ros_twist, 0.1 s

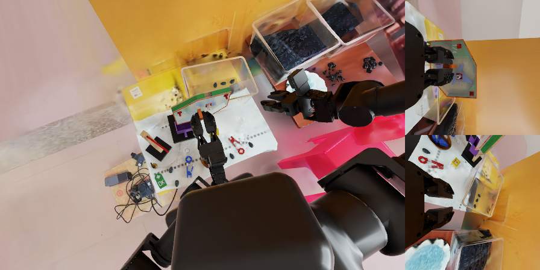R 358 -383 159, 62 16 -76, 25 -97 0, 27. L 390 -87 238, 98 -19 0, -19 -98 0, 12. Camera 158 26 900, 24 -13 -96, -45 -89 1

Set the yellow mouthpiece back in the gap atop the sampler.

right_twist: {linear: {x: -0.035, y: 0.134, z: -0.065}, angular: {x: 0.16, y: -0.08, z: 0.47}}
right_gripper: {position: 0.049}
left_twist: {linear: {x: -0.017, y: 0.014, z: -0.008}, angular: {x: 0.00, y: 0.03, z: 0.00}}
left_gripper: {position: 0.028}
